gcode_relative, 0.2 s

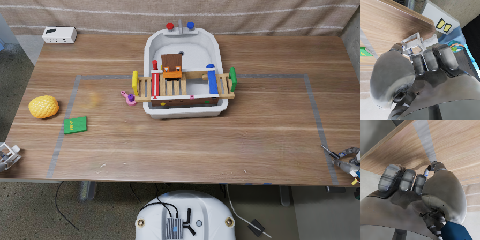R 412 -546 33, 34 20 -92, -50 87 1, 14, tips -45 -150 231, -44 -170 231, -20 -142 134, 1 -143 131, 21 -149 123. L 418 618 55, 21 -15 -97, 54 84 -1, 0, tips -58 161 213, -58 167 214, -32 149 122, -11 150 120, 9 156 112. Camera 158 9 845, 46 1 -89, -1 -100 -1

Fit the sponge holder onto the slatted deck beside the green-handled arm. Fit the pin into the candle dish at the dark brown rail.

T1 G91 G1 X14.5 Y20.5 Z15.6 A1.5 B-0.3 C2.6 S0.0
T2 G91 G1 X6.6 Y-24.9 Z11.6 A0.1 B0.0 C-1.7 S0.0
